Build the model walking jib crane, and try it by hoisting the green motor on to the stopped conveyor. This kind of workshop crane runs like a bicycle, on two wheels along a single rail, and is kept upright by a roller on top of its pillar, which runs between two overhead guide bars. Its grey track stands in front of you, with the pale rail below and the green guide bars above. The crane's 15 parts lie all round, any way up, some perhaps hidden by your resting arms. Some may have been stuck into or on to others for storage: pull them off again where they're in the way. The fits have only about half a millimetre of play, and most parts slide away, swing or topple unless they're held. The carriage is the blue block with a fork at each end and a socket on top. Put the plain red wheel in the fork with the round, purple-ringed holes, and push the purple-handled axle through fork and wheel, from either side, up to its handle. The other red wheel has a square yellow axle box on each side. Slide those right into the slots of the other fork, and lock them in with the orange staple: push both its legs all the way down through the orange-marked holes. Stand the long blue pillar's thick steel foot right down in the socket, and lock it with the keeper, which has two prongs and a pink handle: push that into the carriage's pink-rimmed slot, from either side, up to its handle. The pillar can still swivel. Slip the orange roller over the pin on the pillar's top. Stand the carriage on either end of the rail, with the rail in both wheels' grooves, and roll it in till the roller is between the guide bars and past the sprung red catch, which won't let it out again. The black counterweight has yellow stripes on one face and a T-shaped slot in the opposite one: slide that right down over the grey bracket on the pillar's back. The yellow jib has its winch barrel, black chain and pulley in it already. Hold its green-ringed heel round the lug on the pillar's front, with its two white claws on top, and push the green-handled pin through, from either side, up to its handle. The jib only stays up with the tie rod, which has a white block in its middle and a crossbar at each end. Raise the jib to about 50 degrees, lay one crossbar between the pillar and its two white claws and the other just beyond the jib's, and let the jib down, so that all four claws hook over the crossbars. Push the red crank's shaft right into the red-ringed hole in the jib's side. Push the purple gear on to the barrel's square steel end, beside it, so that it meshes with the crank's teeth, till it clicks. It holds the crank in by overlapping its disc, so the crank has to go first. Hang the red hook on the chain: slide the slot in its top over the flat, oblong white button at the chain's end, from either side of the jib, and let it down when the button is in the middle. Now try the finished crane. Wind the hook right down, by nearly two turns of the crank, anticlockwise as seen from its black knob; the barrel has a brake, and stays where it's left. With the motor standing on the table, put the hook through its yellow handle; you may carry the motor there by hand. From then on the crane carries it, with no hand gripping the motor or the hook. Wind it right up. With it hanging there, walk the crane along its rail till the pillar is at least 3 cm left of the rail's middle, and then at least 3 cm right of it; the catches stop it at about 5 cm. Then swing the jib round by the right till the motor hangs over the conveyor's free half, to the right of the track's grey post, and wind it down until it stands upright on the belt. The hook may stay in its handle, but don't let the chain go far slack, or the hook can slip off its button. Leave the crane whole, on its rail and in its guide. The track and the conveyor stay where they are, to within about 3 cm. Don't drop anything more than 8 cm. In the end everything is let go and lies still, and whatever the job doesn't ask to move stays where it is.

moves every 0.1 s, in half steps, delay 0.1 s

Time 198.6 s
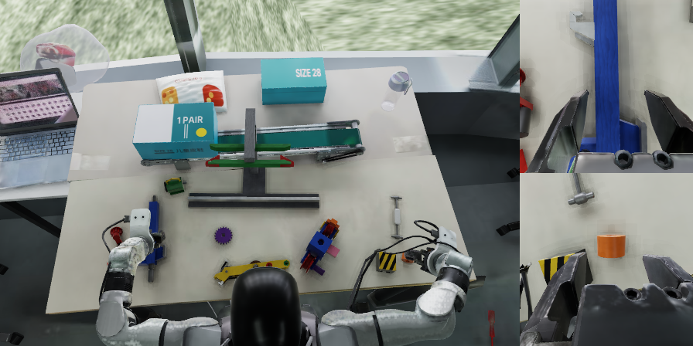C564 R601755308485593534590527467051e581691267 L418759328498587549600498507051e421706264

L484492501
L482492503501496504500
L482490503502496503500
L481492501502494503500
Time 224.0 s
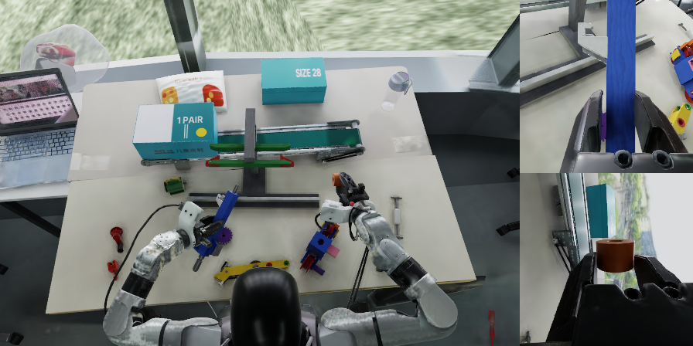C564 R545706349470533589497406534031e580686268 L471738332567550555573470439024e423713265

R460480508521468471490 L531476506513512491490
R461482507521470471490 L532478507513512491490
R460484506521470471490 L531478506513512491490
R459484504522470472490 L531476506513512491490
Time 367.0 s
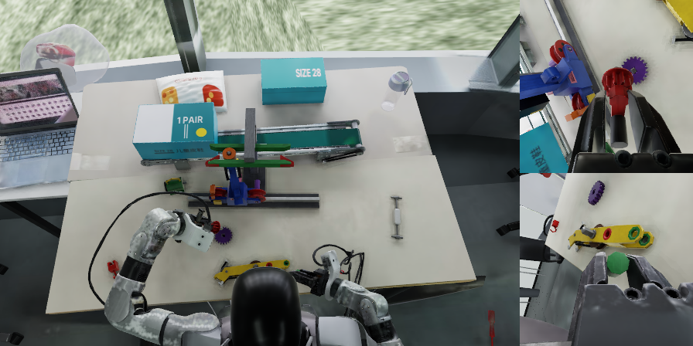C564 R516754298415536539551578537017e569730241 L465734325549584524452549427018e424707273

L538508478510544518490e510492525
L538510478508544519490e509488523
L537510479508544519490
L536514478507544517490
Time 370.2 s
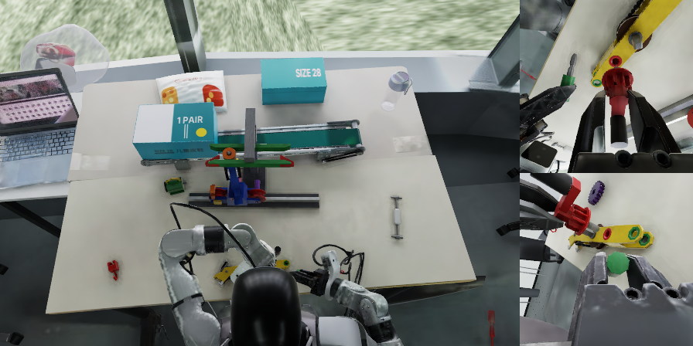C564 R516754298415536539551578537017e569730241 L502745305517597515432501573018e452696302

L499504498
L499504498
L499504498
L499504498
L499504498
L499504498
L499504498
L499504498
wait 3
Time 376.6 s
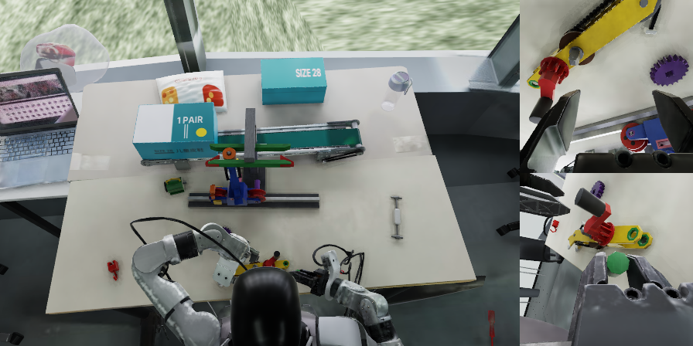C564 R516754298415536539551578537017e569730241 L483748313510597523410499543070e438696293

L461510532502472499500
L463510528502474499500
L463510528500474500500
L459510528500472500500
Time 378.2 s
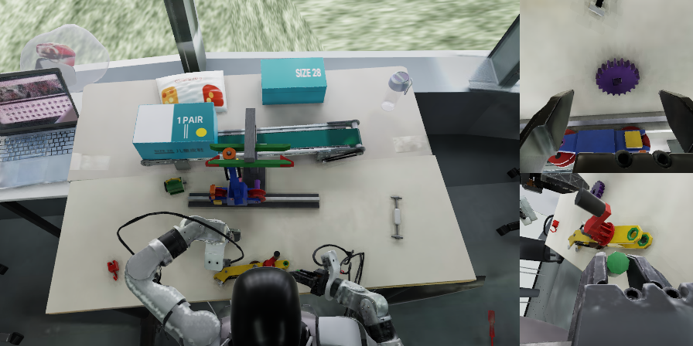C564 R516754298415536539551578537016e569730241 L469756325502597525401499510079e434700290

hold
L497512507
L495522511500498500500
L495528513
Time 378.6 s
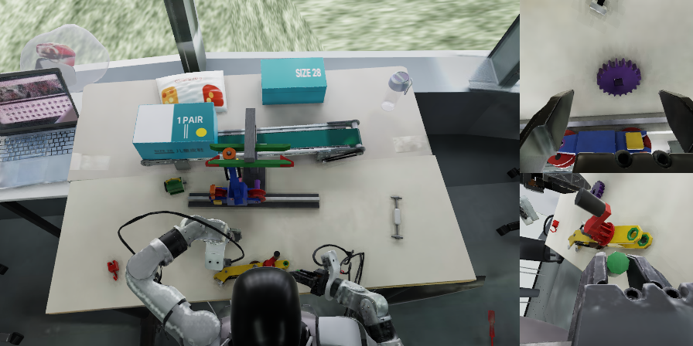C564 R516754298415536539551578537016e569730241 L469757326502597525401500510079e434700290

L495530513
L497520509
L496518508
L499518506
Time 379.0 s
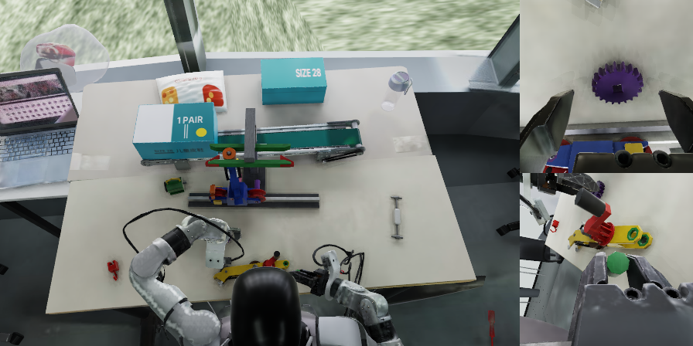C564 R516754298415536539551578537016e569730241 L468762327502597525400500509079e435703291

L499520506
L498514504
L498510504
L498508504
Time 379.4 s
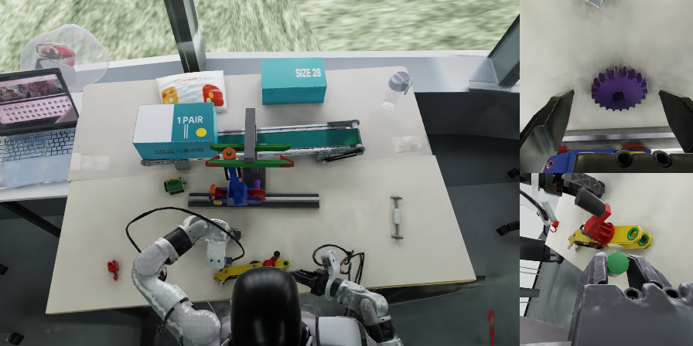C564 R516754298415536539551578537016e569730241 L469765328502597525400500509079e436704292

L499506503500500500460
L498504501500500500460
L497502499500500500460
L499502498500500500460
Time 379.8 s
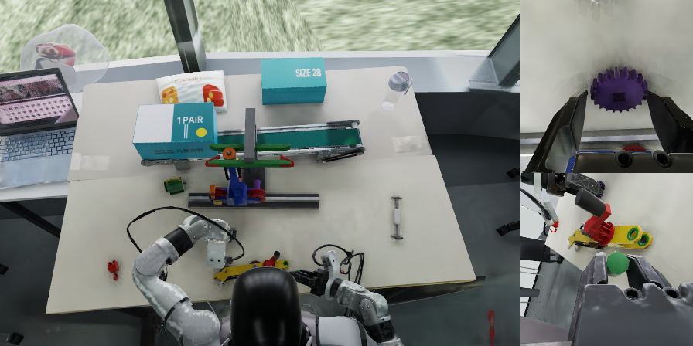C564 R516754298415536539551578537016e569730241 L469765328502597525400500509053e436704292

L499502498500500500460
L497502499500500500460
L497496499
L497488499
L497490499
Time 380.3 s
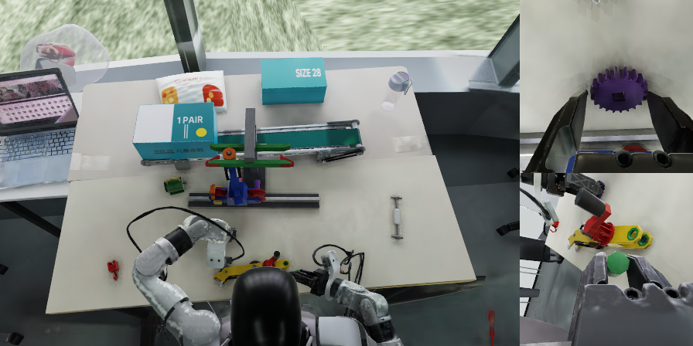C564 R516754298415536539551578537016e569730241 L468765328502597525400500509053e436704292

L498492501
L501494502
L501494502
L501494502
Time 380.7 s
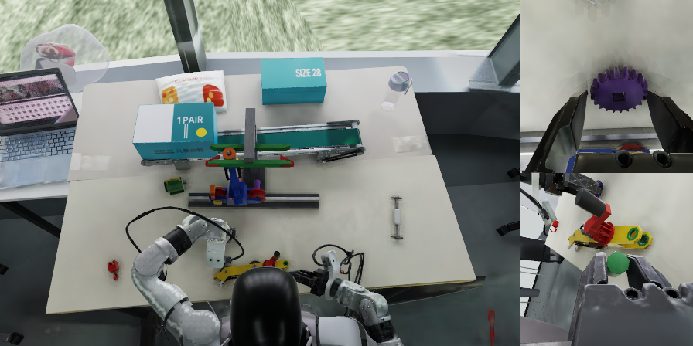C564 R516754298415536539551578537016e569730241 L468765328502597525400500509053e436704292

L501494502
L501496502
L499496503
L499494503
L499494503
L499496503
L499496503
L499494503
L499494503
L499496503
L499496503
L499496503
L499496503
L499496503
L499494503
L499496503
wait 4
L503476501
L507454500
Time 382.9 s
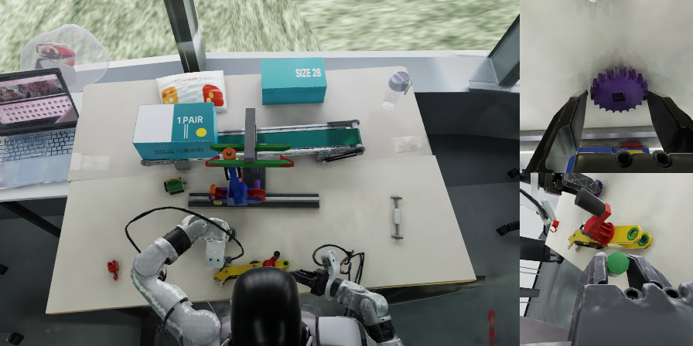C564 R516754298415536539551578537016e569730241 L468764329502597525400500509053e436703292

L535452490499498498490
L561464482
L565476482495496496490
L568478479496494498490
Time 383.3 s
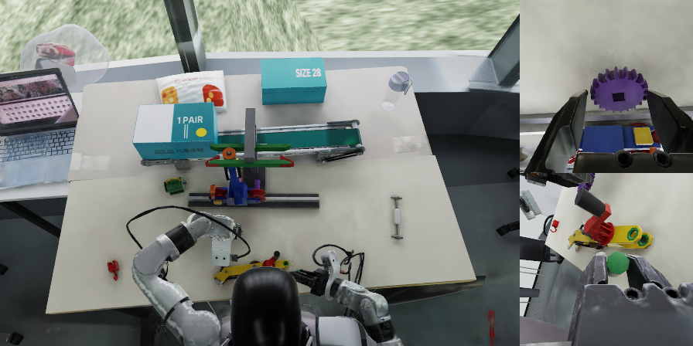C564 R516754298415536539551578537016e569730241 L476755328502597526400500509053e439701294

L571478480497490499490
L568480479497492499490
L567480480499488498490
L570480481499486498490
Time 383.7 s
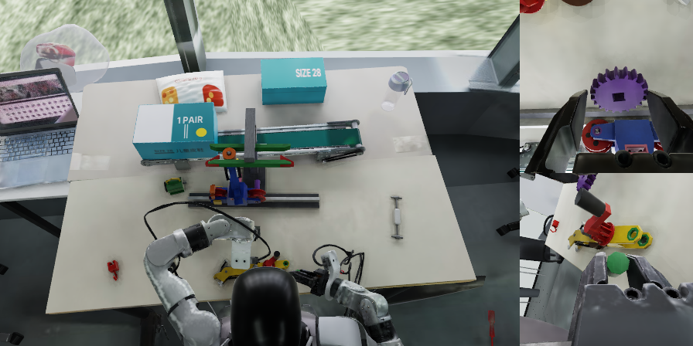C564 R516754298415536539551578537016e569730241 L486752325501597525400500505053e444700298

L568480482499486498490
L559484476499486498490e547476519
L556486468499488498490e547472516
L537498469498492501490
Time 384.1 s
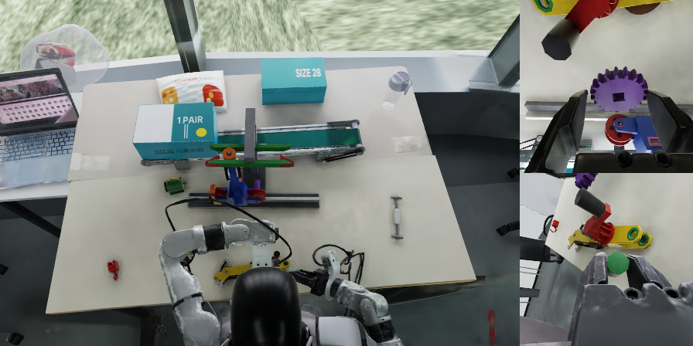C564 R516754298415536539551578537016e569730241 L498748322500596527400501498053e452699302

L517506476496494501490
L505504487
L506502488e510474500
L508502487e513470501
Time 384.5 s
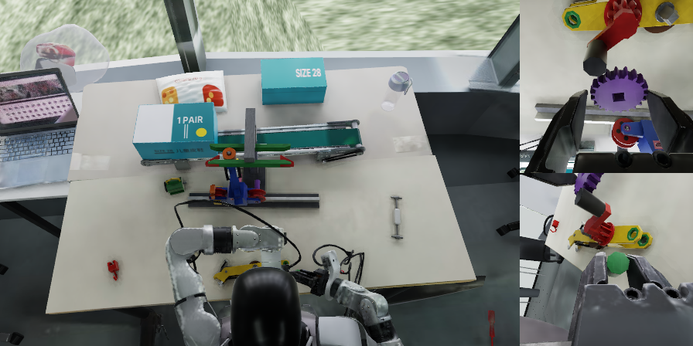C564 R516754298415536539551578537016e569730241 L502748318500597526400501495053e456696303

L505506487
L505512482
L507506485
L506504491e510488500
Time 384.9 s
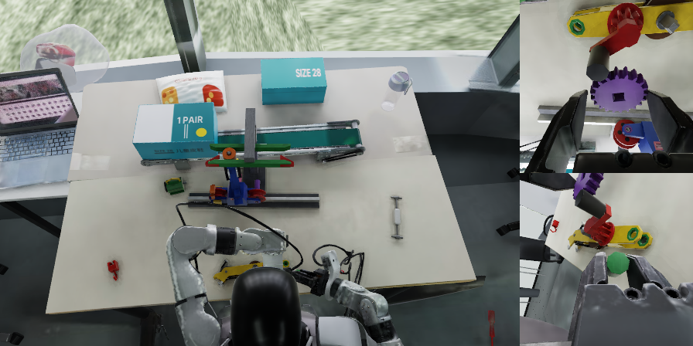C564 R516754298415536539551578537016e569730241 L503748317499597526400501495053e457693303

L502504496e507486500
L484504499
L467506498
L465504495499510503490
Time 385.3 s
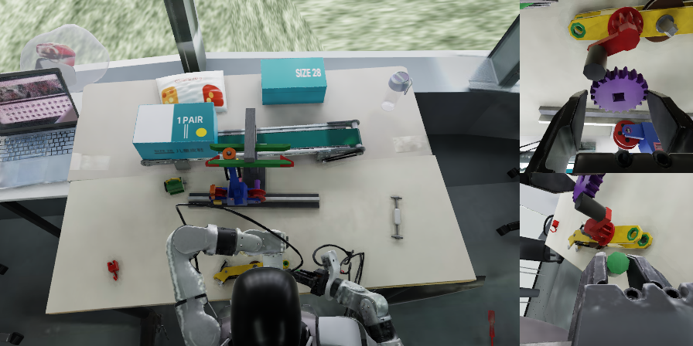C564 R516754298415536539551578537016e569730241 L501748316499597526400501494053e456691302

L470506489499520503490
L478510486501530502490
L481510484501536502490
L486510480499540503490
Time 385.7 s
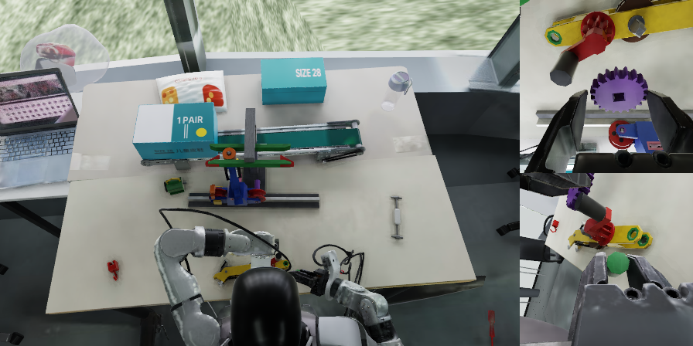C564 R516754298415536539551578537016e569730241 L496748315503597526400501508053e451690300

L485510479498542504490
L485510479498542504490
L488510479499542503490
L491510477499542503490
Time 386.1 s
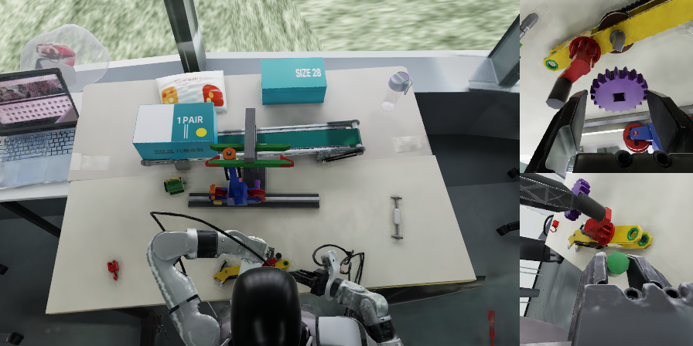C564 R516754298415536539551578537016e569730241 L494749312507597524404500529053e448690299

L493508476499540503490
L495508475499538503490
L494508477499532503490
L496508481499528503490
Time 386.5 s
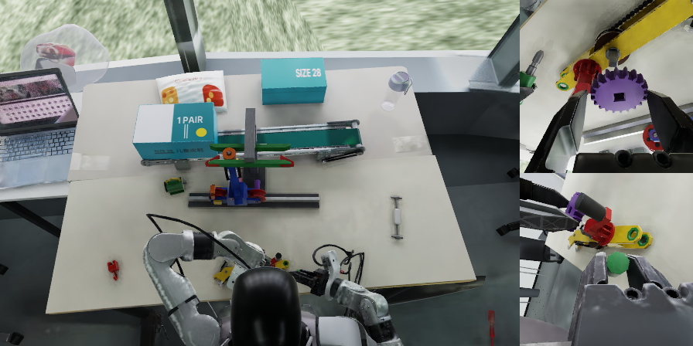C564 R516754298415536539551578537016e569730241 L494750307513597522415499553053e446690298

L495508482499526503490
L495506482498526501490
L495506482498526501490
L498506487498518501490
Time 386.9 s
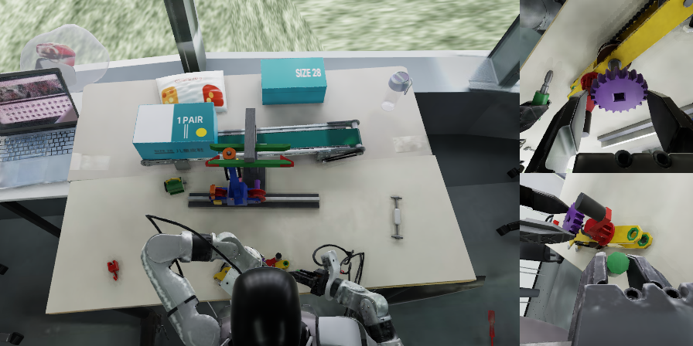C564 R516754298415536539551578537016e569730241 L493750305515597520423499564053e445689297

L499504491498508501490
L499504496
L499504496
L499504498
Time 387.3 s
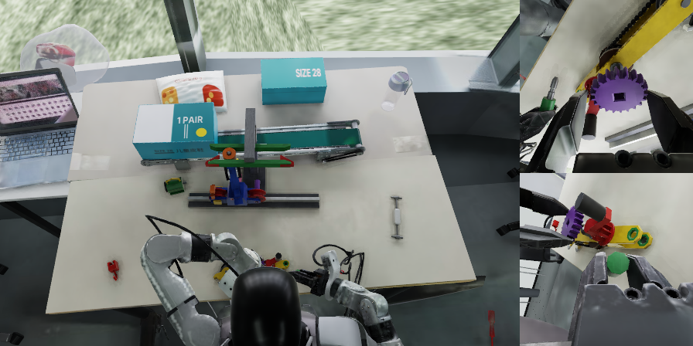C564 R516754298415536539551578537016e569730241 L493751304516597519427499568053e445689297

L499504498
L499504498
L499504498
L499504496
L499504496
L499504498
L499504498
L499504498
L498504497
L498504497
L499504498
L499504498
L499504498
L499504496
L499504496
L501504497
L499504498
L499504498
L501504497
L501504497
L499510498497502499490
L500516500496504498490
L499516498
L498512501
L499512498
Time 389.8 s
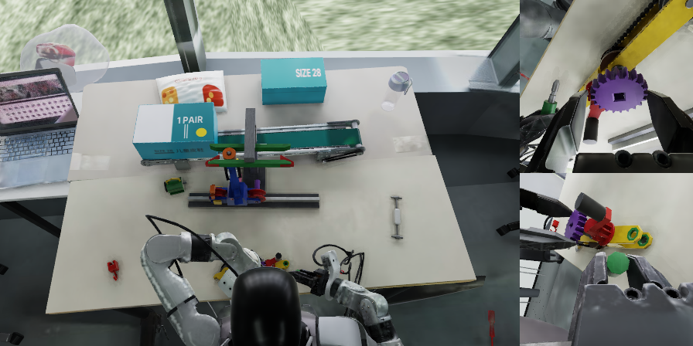C564 R516754298415536539551578537016e569730241 L493752304518597518428500570053e445691297

L498514497
L498514497
L498516497
L499516496
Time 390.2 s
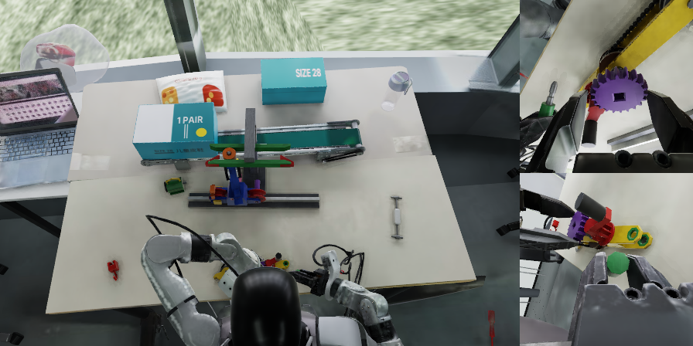C564 R516754298415536539551578537016e569730241 L493753304518597518428500569053e445691297

L499516496
L498514497
L499516496
L499518496
